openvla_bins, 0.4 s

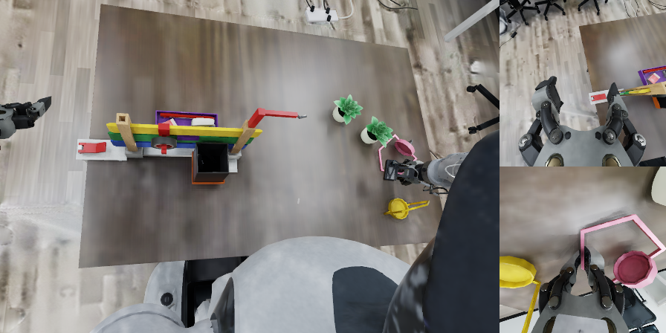R 526 21 1060, -32 2 95, 18 -98 8, 6. L -445 -139 562, -4 -65 76, 96 19 21, 86. Camera 875, 26 -24 -94

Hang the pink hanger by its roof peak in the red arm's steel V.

131 125 116 128 128 128 0 128 128 128 128 128 128 181
